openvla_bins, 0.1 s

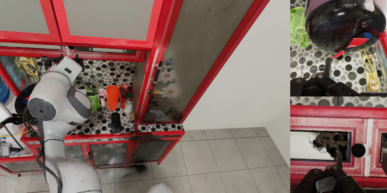R -319 -167 707, -15 -59 79, -98 1 -17, 57. L -545 71 690, -21 -9 97, -96 -16 -22, 88. Camera 1095, 17 -61 -78

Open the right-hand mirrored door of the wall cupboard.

127 126 130 127 129 127 168 127 127 126 130 129 126 255
